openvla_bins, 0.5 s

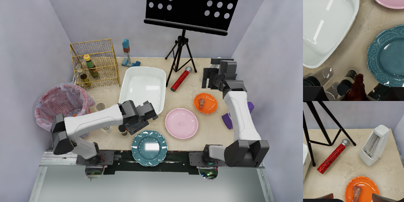R 310 -89 879, 0 -33 95, 100 1 0, 74. L -113 136 845, 0 24 97, 54 82 -20, 34. Camera 954, 0 -49 -87

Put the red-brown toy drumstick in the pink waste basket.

128 128 128 128 128 128 255 58 85 98 147 123 68 0
